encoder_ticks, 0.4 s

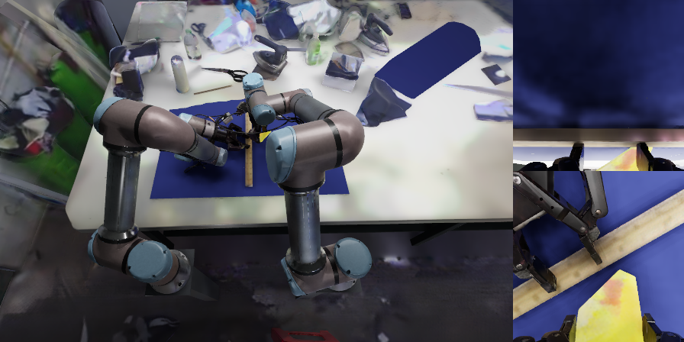R joints 104 -60 93 -118 -95 135, 572 -45 61, -6 -10 -99, 86 -50 -1, 63. L joints 71 -44 110 -186 -145 56, 565 20 30, 0 -87 -49, 100 0 1, 51. Camera -160 -29 1057, 48 1 -88, -1 -100 -2
3234,1365,3106,701,972,3588,63,2855,1550,3299,-67,400,2687,51

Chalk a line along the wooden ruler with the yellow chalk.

3249,1326,3166,686,961,3604,54,2855,1551,3300,-64,405,2688,50
